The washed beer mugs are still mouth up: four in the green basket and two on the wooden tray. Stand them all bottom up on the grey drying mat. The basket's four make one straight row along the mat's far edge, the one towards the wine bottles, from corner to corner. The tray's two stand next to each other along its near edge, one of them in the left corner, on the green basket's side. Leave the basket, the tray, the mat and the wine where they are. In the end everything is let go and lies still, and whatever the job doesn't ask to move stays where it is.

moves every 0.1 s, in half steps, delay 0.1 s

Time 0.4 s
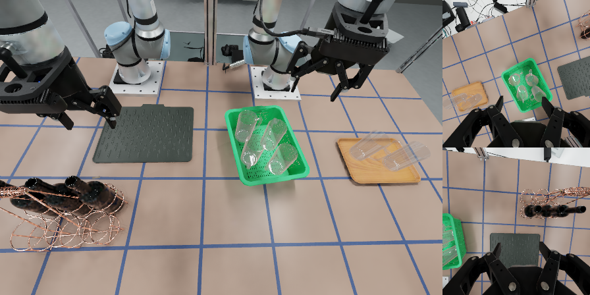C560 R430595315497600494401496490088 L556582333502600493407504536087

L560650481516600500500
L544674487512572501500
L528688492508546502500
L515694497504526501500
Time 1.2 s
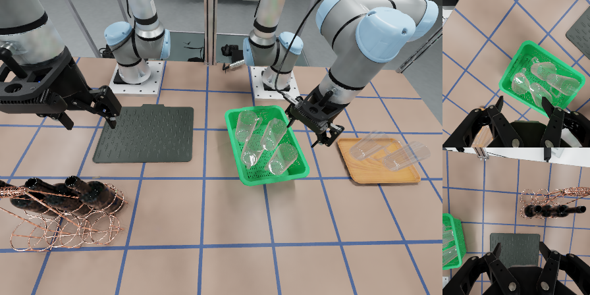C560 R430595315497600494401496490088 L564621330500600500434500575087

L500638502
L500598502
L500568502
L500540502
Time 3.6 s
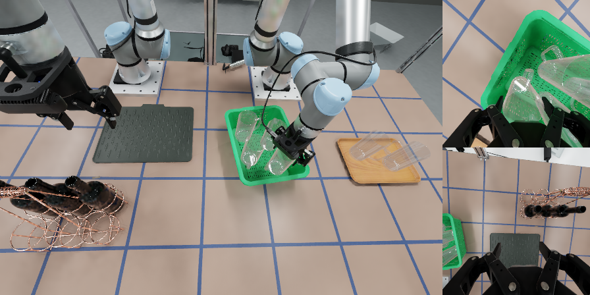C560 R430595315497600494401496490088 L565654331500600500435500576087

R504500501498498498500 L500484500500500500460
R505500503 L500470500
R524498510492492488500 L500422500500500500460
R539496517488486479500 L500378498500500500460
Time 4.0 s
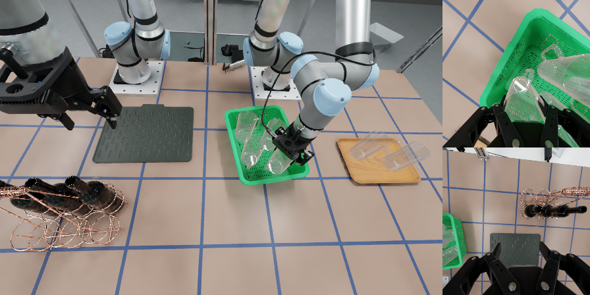C560 R430596315497600493401497490088 L565654332500600500435500576074

R572494528477474464500 L500334498500500500460
R596494538468466452500 L500302500
R621494548456456441500 L492282500505490507490
R639494556447452433500 L484272500509480514490
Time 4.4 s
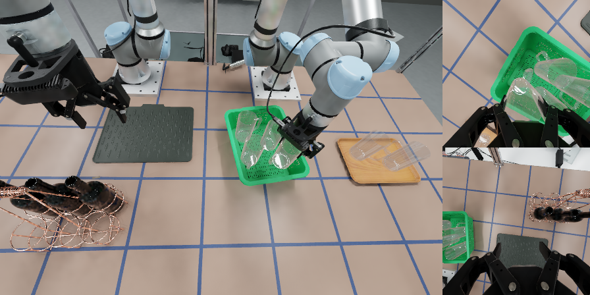C560 R437596318511598486402508481088 L565637331500600501435499576074

R648492562440448431500 L465272502522458530490
R655490566434448430500 L448274503535438545490
R655490568429452433500 L430312503553416555490
R655488568425454434500 L418348502570402563490
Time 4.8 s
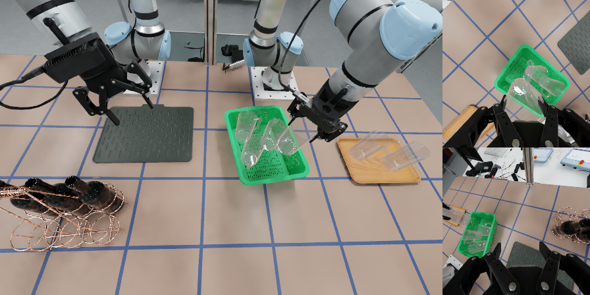C560 R455595324543585470414528458088 L562611331489599508425486565074

R645488565426460438500 L407396502586394562490
R637488566427464443500 L404432499599392561490
R625488563429470449500 L402456497615398555490
R617490561435474453500 L403470495624404550490
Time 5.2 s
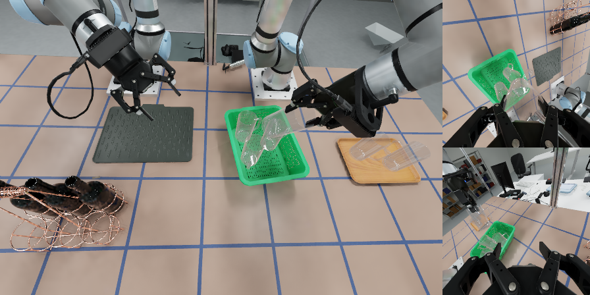C560 R473594331568559456431532435088 L551597332456586528415450519074

R610492559438480457500 L403476495635414545490
R604494556441482460500 L405480493642424542490
R596494554443486463500 L408482492645438537490
R595494552445488463500 L410482490648450533490
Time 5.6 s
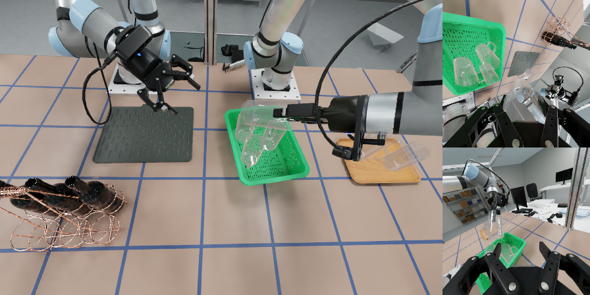C560 R486593337581533451443524422088 L539595332428553545431441458074

R586496548448492466500 L420484490635466528490
R578496544452494469500 L430486491620478523490
R560498536463496475500 L446488492591488516490
R543498526473496482500 L462490494563494512490
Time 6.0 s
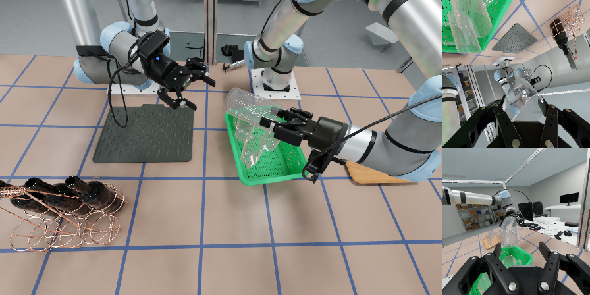C560 R496593342586510449448514415088 L529594331415514551447468421074

R527498516484498490500 L477492495538496506490
R514498509491498494500 L486494497520498504490
R507500504 L492494498510498502490
L496494499
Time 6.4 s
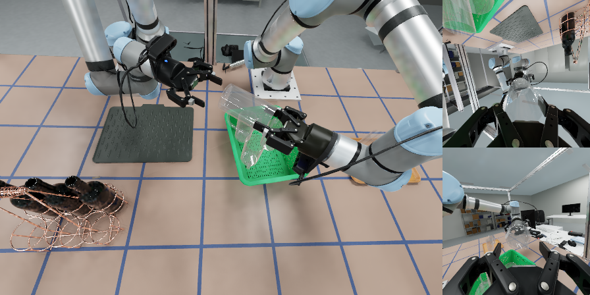C560 R500593344587501450450509414088 L526593330414501550450483415074

L498494500
L498496502
hold
hold
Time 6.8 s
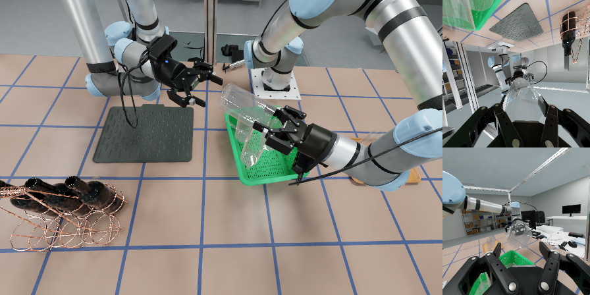C560 R501593344587500450450509414088 L526593330413500550451484414074

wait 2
R505494497
R512490492502502502500
R533488479
R555488467
R569492458
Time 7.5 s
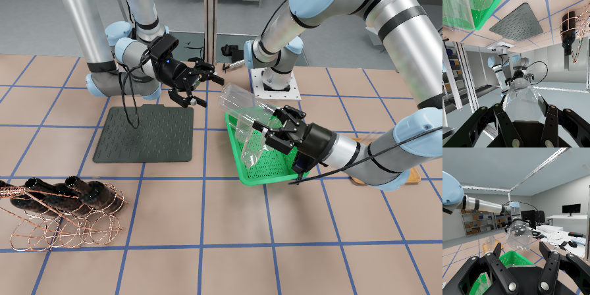C560 R502592343587500450450509414088 L525592330413500550451484414074

R578496452
R568500460
R555500467
R535502479
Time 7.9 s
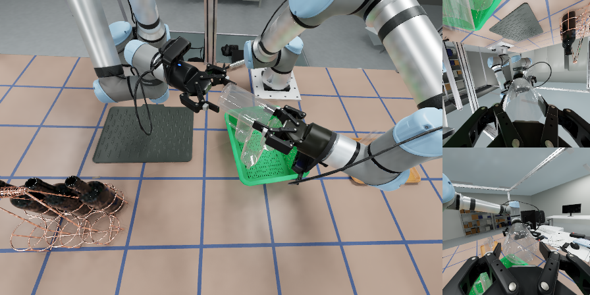C560 R511591338586501450450509414088 L525593330413500550451484414074

R521502488
R510502494500500500460
R502500498500500500460
R500500500500500500460
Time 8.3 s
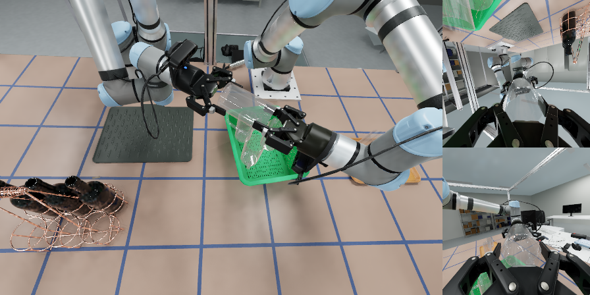C560 R514591336586501450450509414088 L525593330413500550451484414074

hold
R500500500500500500460 L502500498500500500514
R498500500500500500460 L502500498500502500513
R493500503500500500460 L510500494500502500513
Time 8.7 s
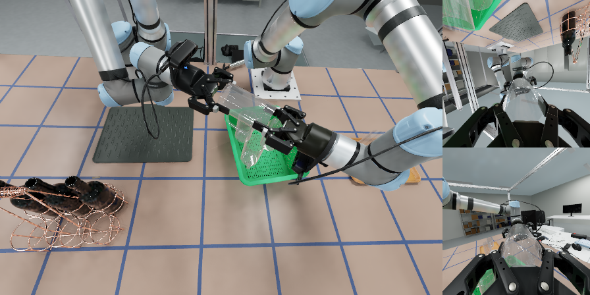C560 R514591336586501450450509414074 L525592330413500550451484414074

R486500507500500500460 L517500489500502500513
R472500514 L529500482500500500511
R462498524 L540500476
R444498529505500503490 L547502474493498494500
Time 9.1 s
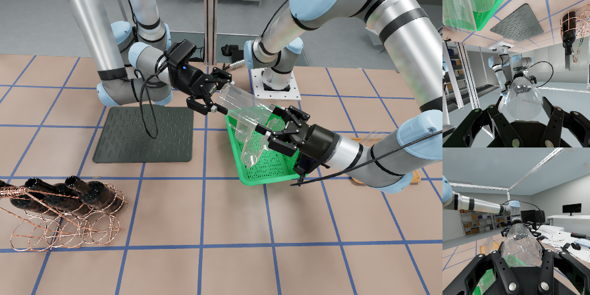C560 R513591337586501449450509414074 L527592329414500551450484415087

R429498531509500504490 L551502475486500491500
R410500527525502508490 L541508489468500478500
R395502521536502512490 L531512501452502469500
R383502517550504515490 L521530517432506454500
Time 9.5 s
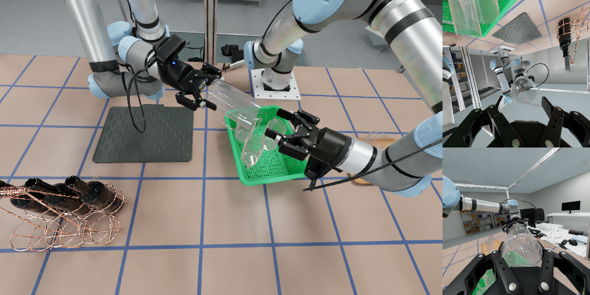C560 R505591340586505449449512415074 L533593327414506551449481416087

R374502513558506517490 L512548527420510445500
R371504510562508518490 L509576533411518439500
R369504509564510518490 L507596534406522434500
R368506511564514518490 L507614534407528432500
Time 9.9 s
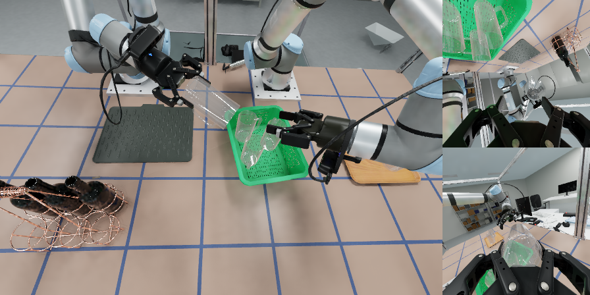C560 R490592341584523450445527421074 L535599330421539548440468426087

R366508511565516521490 L507624534408532428500
R358518513568520524490 L507628534412538427500
R348526511570524526490 L509630535415542423500
R325552512579532530490 L509628535419544422500
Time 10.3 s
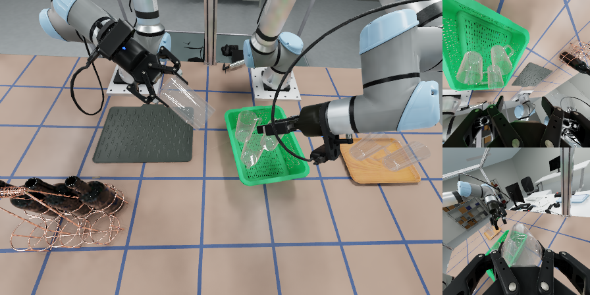C560 R474593341578542453438541433074 L536614335444575535421465450087

R304574515586540536490 L509628535423548421500
R285604517593548541490 L508618530435544426500
R272624519595556544490 L506610528444542432500
R266638519591562549490 L505592522457532445500
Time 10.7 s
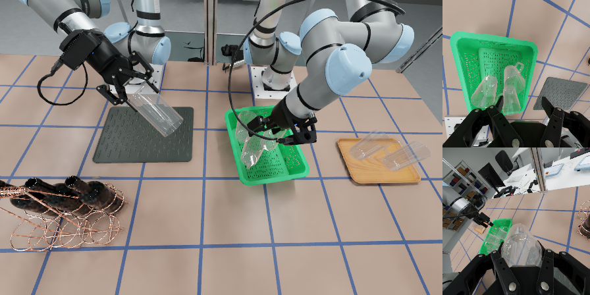C560 R452602341563567461423550461074 L537630339478596515405482476087

R261648516589568553490 L502574517468524460500
R259652514582572555490 L502552511481516475500
R260652512575576560490 L500534508489508485500
R276652511565574560490 L499520506494504492500
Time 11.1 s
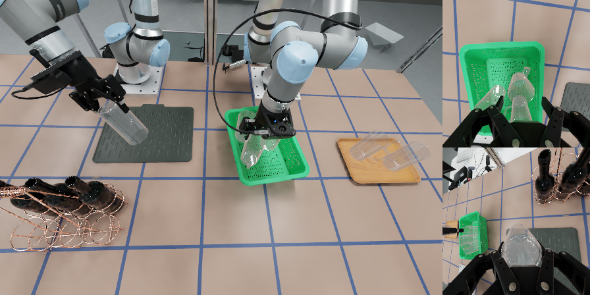C560 R423619342537590477408539502074 L538639341498600502401498488087

R293650509555570557490 L497512503
R333640505540556548490 L498508502
R368630503530546540490 L498504502
R411608503519530527490
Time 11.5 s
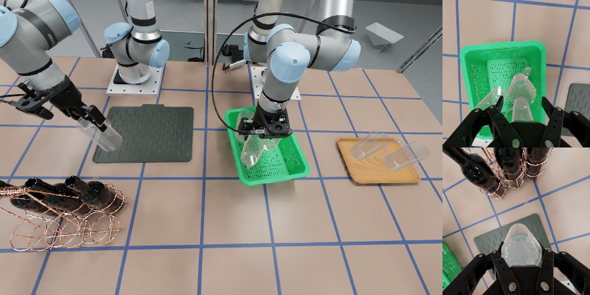C560 R398637343511599494407512535074 L538641341500600500401500490087

R446592504513520517490
R469564503506510510490
R485544503503506505490
R494526501
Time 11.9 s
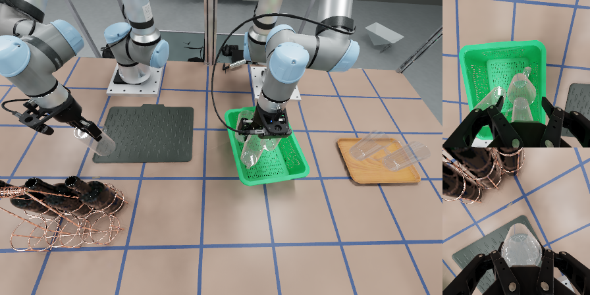C560 R390649344501600500411501545074 L537641341500600500401500490087

R498514502
R498508500
hold
hold
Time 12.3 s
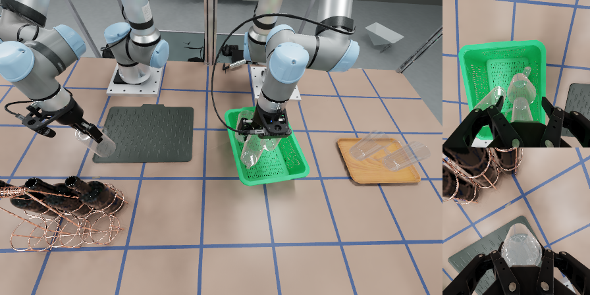C560 R389651344501600500411500546074 L537641341500600500401500490087

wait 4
R500504500498500502490 L501502496
R500512500 L501504494
R500522500495500503490 L502526492
R500530498493500503490 L500550492
